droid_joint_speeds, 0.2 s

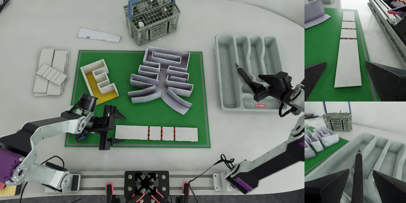R joints -40 110 57 -9 -51 -57, 383 -436 93, 72 41 -56, 50 -86 2, 50. L joints -20 93 27 -7 43 67, 194 95 38, -2 -72 -70, -100 4 -1, 79. Camera 0 -6 861, 35 -2 -94, -1 -100 1

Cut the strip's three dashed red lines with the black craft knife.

[0.10, 0.20, -0.02, 0.32, 0.05, 0.14, 0.44, 0.00, 0.13, -0.04, 0.14, 0.00, 0.00, 0.12]
